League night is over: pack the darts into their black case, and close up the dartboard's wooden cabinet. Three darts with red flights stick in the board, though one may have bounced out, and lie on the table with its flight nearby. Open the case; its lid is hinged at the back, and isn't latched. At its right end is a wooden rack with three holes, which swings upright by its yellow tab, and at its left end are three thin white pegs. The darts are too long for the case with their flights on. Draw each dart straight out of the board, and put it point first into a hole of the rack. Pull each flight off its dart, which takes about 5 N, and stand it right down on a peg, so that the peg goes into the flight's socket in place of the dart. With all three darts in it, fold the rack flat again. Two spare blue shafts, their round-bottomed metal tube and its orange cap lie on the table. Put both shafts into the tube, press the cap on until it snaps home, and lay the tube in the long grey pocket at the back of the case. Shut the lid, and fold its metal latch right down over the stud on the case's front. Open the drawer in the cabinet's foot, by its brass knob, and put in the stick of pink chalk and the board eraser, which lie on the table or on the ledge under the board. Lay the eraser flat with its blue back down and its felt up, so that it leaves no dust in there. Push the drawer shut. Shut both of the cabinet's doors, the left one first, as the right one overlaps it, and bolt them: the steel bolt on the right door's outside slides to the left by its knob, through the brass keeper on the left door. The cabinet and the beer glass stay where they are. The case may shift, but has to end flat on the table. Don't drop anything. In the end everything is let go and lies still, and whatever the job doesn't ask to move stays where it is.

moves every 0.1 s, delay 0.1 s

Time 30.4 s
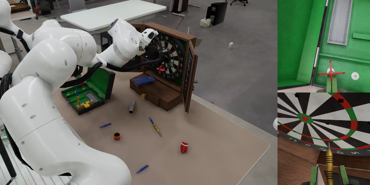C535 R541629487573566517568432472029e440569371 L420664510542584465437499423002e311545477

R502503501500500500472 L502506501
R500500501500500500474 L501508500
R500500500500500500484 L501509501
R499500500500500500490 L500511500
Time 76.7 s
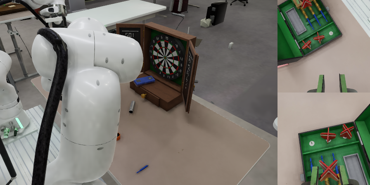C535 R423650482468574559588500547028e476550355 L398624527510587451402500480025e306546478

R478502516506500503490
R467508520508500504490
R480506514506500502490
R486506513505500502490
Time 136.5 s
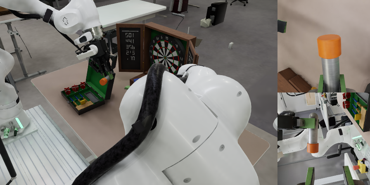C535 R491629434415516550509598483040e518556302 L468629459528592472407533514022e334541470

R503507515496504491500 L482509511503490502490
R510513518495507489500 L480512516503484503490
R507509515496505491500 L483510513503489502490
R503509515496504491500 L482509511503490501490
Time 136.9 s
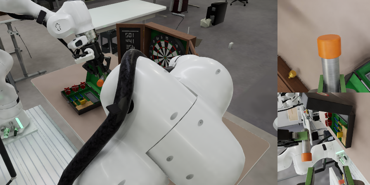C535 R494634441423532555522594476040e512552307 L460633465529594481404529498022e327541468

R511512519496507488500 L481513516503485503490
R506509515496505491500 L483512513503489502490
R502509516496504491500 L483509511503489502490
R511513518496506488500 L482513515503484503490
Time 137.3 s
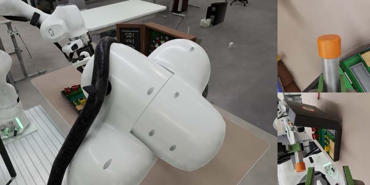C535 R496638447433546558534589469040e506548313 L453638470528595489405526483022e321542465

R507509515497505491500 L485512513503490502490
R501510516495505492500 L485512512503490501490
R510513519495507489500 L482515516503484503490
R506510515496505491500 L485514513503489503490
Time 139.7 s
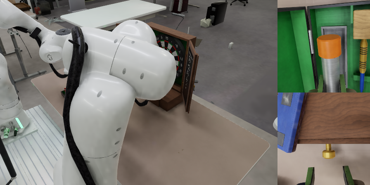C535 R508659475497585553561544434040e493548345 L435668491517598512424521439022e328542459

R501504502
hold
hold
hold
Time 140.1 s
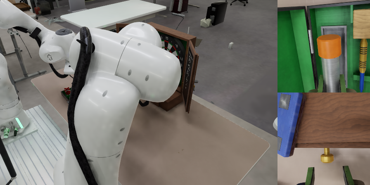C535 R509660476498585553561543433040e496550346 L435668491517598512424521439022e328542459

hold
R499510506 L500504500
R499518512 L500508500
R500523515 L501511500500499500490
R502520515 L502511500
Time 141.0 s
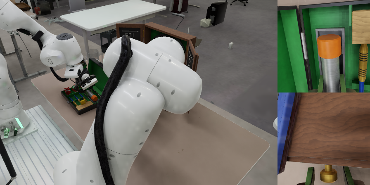C535 R508671482498585552561543433039e509560352 L435673491517598513424521438022e333541461

R500500500500500500463 L500500500500500500507
R500500500500500500473
R500500500500500500475
R500500500500500500475
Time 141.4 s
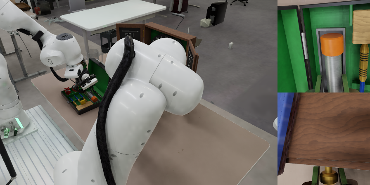C535 R508671483498585552561542433025e510560353 L435673491517598513424521438029e332541461

R500500500500500500475
hold
R494500494 L498486498
R488500488 L495471496
R487500487 L495470496
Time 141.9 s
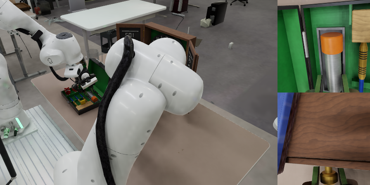C535 R507671482498585552561542433025e510560352 L435670491517598513424521438029e330542460

R485500486e499495492 L495473496499499501500
R483500484e500495491 L498473498499498501500
R481500483 L498468499
R482500483 L498468501499496502471
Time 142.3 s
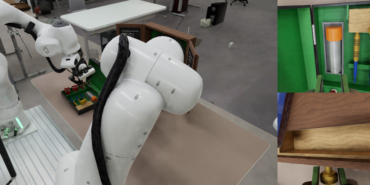C535 R500671476498585552561542433025e508557349 L433657490516598513425521437029e319543456

R482500483 L501470505497494502471
R481500483e493493492 L505465508497494503475
R488500489e502498493 L502477505498496502484
R489500490 L503481508499496502493
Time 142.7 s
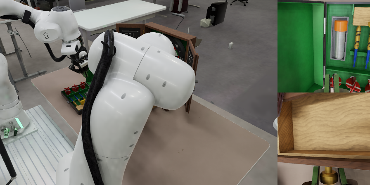C535 R493671469498585552561542433025e503553347 L434643492513599510429516431004e315545454

R486500488 L506478514498494501500
R480500482 L509468519497494503500
R486500487e498496493 L506479511498496503500
R492500493e507501494 L508486514499496502500
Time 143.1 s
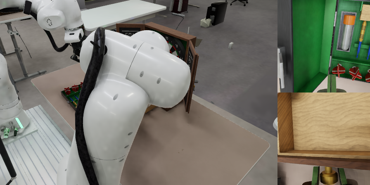C535 R487671464498585552561542433025e500551345 L436633497510599508434512426000e317544455

R494500495 L510485521499494502500
R491500492 L513477528498494503500
R492500492 L510485517499497502500
R496500497500500500515e509502495 L510493518499496502500
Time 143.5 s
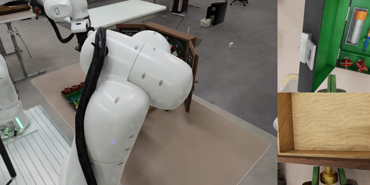C535 R484671461498585552561542433025e502551343 L440625506507600506440509421000e325542459

R500500500500500500515e517506496 L512497525498494502500
R501500501500500500515 L518494535497494503500
R500500501500500500508 L513497521499497502500
R498499501 L511507515499496502500
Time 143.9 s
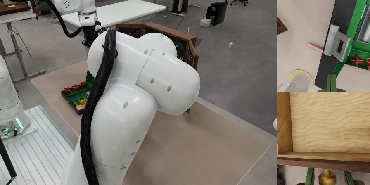C535 R484671461498585552561542433040e504552342 L444624515504600503445505416000e333541464

Re510504497 L512516518499494502500
Re514506496 L518523528498493503500
L513514518499496502500
R500487493 L507515507500498501500
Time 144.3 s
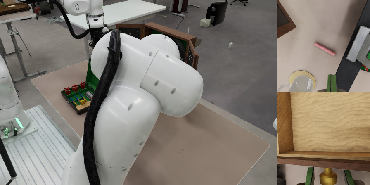C535 R484671461498585552561542433040e505552340 L449630523501600501452501412000e342541471

R499474484 L503522504500497500500
R502478483 L504525505
R502479488498501499500 L505524505
R501471495497502498500 L502520501
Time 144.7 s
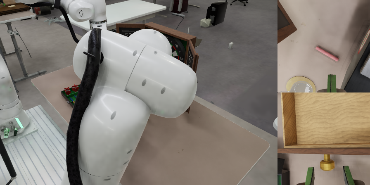C535 R484664456499585552561542432040e501547333 L451639524500600500455500411000e346542474

R504467503494505494532 L493514495
R504470510493506492532 L486503489
R504474520494507491529 L478488483
R507478521494507492520 L473486478
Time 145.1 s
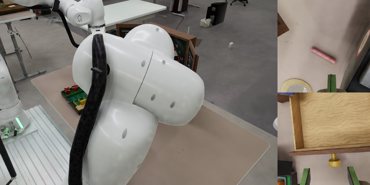C535 R485653459510589545559531425056e501547328 L447642522500600500454500411000e343541472

R507487514496505495511 L481493485
R506488514496504496500 L482497485
R509490516496505495500 L478498482
R507489518496504494500e471497518 L476497480
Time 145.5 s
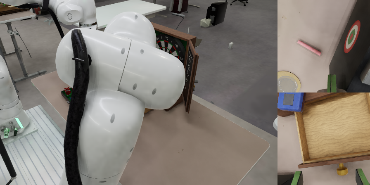C535 R487647465520590538555522419072e494545334 L439638515500600500454500411000e333541465

R505490519496504493500e480501520 L475499480
R509495519496505494500 L475505481
R509497518496505495500 L478506482
R510499519495505495500e536521528 L478508482
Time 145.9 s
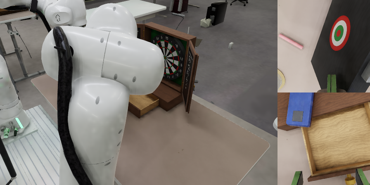C535 R489644473531590532551512415072e488547343 L428638506500600500454500411000e322543458

R511498521495506493500e541529533 L478512482
R509498520496506494500 L479513483
R509500521498505495500 L481516485
R511499520500504495500 L481520485
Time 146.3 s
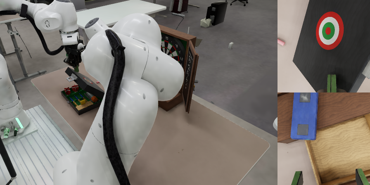C535 R492643481540589523546503411072e503559355 L419642499500600500454500411000e312545454

R506499515501503498500e563580533 L488516490
R509498508502503500500e535549516 L497505497
R506493501 L503498501
R504491498
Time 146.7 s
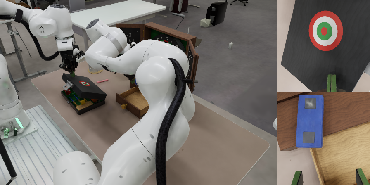C535 R493645486542588522545501411072e521581365 L415647496501600500454500411000e308547452

R505495499
R508500501
R506498501
R501496499
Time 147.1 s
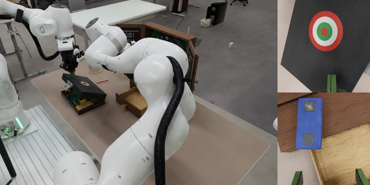C535 R494644486543588523544502410072e520579365 L416647496500600500455500411000e308547452

R501498499
hold
hold
hold
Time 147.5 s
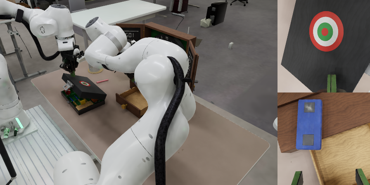C535 R494643485543587523544502410072e521579364 L416647496500600500455500411000e308547452

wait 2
R500494486501502503500 L494509496
R499488472502504505500 L487518491
R501484462502504507500 L484523488499500500500
R501491475501503504500 L489514491
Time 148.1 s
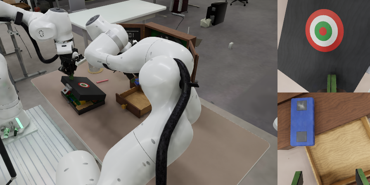C535 R494640479540589523540506408072e524577359 L412652494499600500455500411000e308548451

R499492479501503505500e506489478 L494510495
R497490475502504506500e506488474 L495512495
R500483465502504507500 L493517493
R502491474502502505500 L495511495
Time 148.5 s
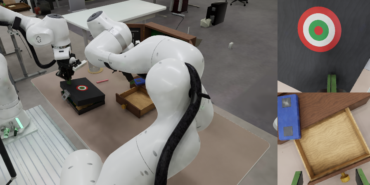C535 R494634466533591523533511406072e528574347 L409659491499600500455499411000e306548451

R499493478502503505500 L497508497
R496490475502504506500 L496508497
R499485467501504507500 L495511497
R502490476501503505500e507498473 L497508497
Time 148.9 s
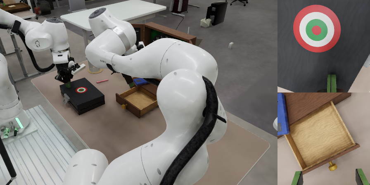C535 R493630457528593524528516405072e533573338 L408662491499600500455499411000e305548451

R500494482501502504500e504499480 L499502498
R497493485501502504500 L499502498
R499492483501502504500 L499502498
R501494485501502503500 L499502498
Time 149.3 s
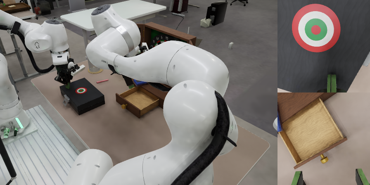C535 R493627449524594525524519405072e535573329 L407662491500600500455500411000e305549451

R499497489 L499502498
R499496491500501502500 L499502498
R499496492 L499502498
R501497492500501502500 L499502498
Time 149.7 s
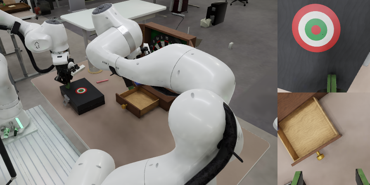C535 R493625445522594525521521404072e536574324 L407662491500600500455500411000e305549451

R500497492500501502500 L499502498
R499497493 L499502498
R500497495 L499502498
R499499497 L499502498
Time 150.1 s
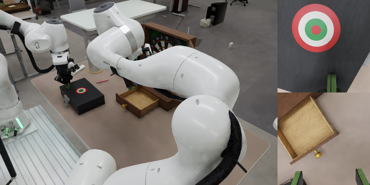C535 R493624443520595525520521404072e537575322 L407662491500600500455500411000e305549451

L499502498
L499502498
L499502498
L499502498
L499502498
L499502498
L499502498
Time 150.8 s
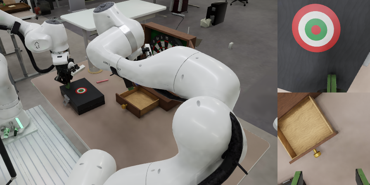C535 R493624442520595525520521404072e538575321 L407662491500600500455500411000e305549451

L499502498
L499502498
L499502498
L499502498
L499502498
R501499499501500501500e501501497 L499502498
R502496496500501502500e500499493 L499502498
R503493491500501503500e498496487 L499502498
R503489487500501503500e495491481 L499502498
R503486483500501504500e491488475 L499502498
R503484480499501505500e488485470 L499502498
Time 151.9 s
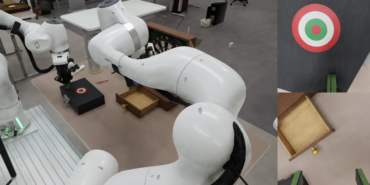C535 R494620438515596525517522404072e537574316 L407662491500600500455500411000e305549451

R502481478499502506500e485484467 L499502498
R500480476499502507500e481483465 L499502498
R496479474500502508500e477482462 L499502498
R494480474500502508500e472482461 L499502498
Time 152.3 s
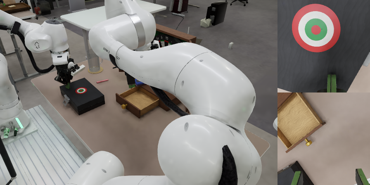C535 R495612429506597523512522403072e531568303 L407662491500600500455500411000e305549451

R491480475500503508500e467481462 L499502498
R488481478500503509500e462480465 L499502498
R486483481501503509500e457480468 L499502498
R484486485501504509500e453481471 L499502498
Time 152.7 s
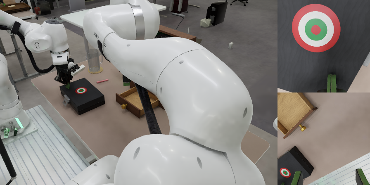C535 R490603418494597523505524403072e518562288 L407662491500600500455500411000e305549451

R482489489501505510500e450481476 L499502498
R481491495501505511500e448482483 L499502498
R483494500502506511500e447483488 L499502498
R485497505502507510500e446484494 L499502498
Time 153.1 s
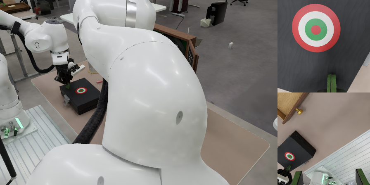C535 R482597414479594527492525404072e497554279 L407662491500600500455500411000e305549451

R487500510503508510500e447485500 L499502498
R491502515503508511500e450487506 L499502498
R496505519504509511500e453488511 L499502498
R501507522504510511500e457489516 L499502498
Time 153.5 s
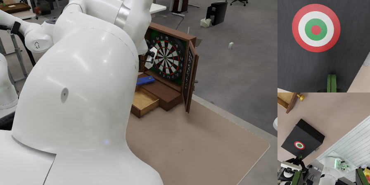C535 R477596418469589533478527406072e479549279 L407662491500600500455500411000e305549451

R505509523504511510500e460491519 L499502498
R510510523504511509500e466492521 L499502498
R515511523505511509500e470493523 L499502498
R518512522505511509500e475494524 L499502498
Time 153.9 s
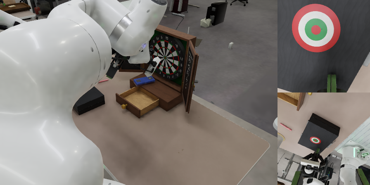C535 R479599427462582543459527413072e464546286 L407662491500600500455500411000e305549451

R521513520505511508500e479495524 L499502498
R521512519504511506500e484496523 L499502498
R522511516504511506500e487497521 L499502498
R522511513503510505500e490497519 L499502498
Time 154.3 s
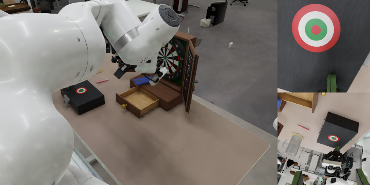C535 R487604435461574554443527422072e456544295 L407662491500600500455500411000e305549451

R521510510503508504500e493498517 L499502498
R516508509503506503500e495498514 L499502498
R512506506502505502500e497499510 L499502498
R509505503501503501500e499499506 L499502498
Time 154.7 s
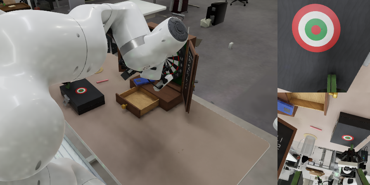C535 R494607439462569561434526430072e453543300 L407662491500600500455500411000e305549451

R505503501e500499503 L499502498
R503502501 L499502498
R502502501 L499502498
R502502501 L499502498
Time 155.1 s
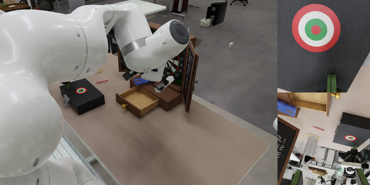C535 R495607439463569562433526431072e453543301 L407662491500600500455500411000e305549451

R503502500 L499502498
R503502500 L499502498
R502502500 L499502498
L499502498
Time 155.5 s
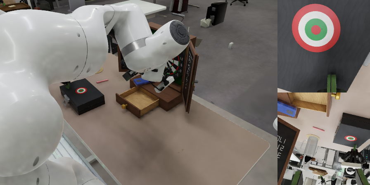C535 R496608439463569562432526431072e453543302 L407662491500600500455500411000e305549450

L499502498
L499502498
L499502498
L499502498
L499502498
L499502498
L501495495503493499500
L503488492507485497500
L503488488509483496500
L500494487508483497500
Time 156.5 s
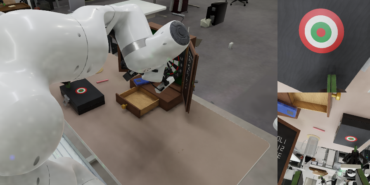C535 R496608439463569563432526431072e453543302 L409660489502600506468507406000e302551447

L500500486508482497500
L503499486508482497500
L501498486508483496500
L501499487508483497500
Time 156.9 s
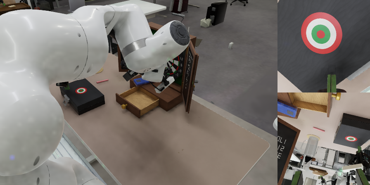C535 R496608439463569563432526431072e453543302 L409659483504598519494519402000e298556440

L501498486508483497500
L502498485508483497500
L502498486508483497500
L501498486508482497500
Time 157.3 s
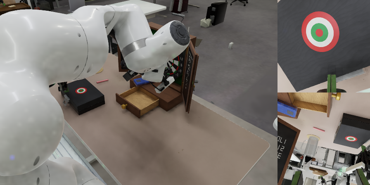C535 R496608439463569563432526431072e453543302 L410659477502595531520530407000e297559434

L501498486508482497500
L501497485508483497500
L499500483508483497500
L497501481508482497500
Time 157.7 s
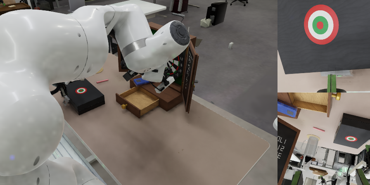C535 R496608439463569563432526431072e453543302 L410659471497591542545538419000e299562427

L489511482506489498500
L483519483502497500500
L483518488500499499500
L494521495
